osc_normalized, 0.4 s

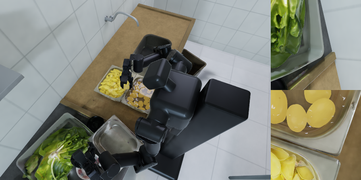R 348 -145 143, -6 21 -98, 95 32 1, 52. L 379 434 242, 76 -32 -57, -39 -92 0, 103. Camera -13 443 1281, 21 -45 -86, -90 -43 0

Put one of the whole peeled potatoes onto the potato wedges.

[0.341, 0.025, -0.002, 0.037, 0.008, -0.121, 0.12, 0.000, 0.000, 0.000, 0.000, 0.000, 0.000, -1.00]
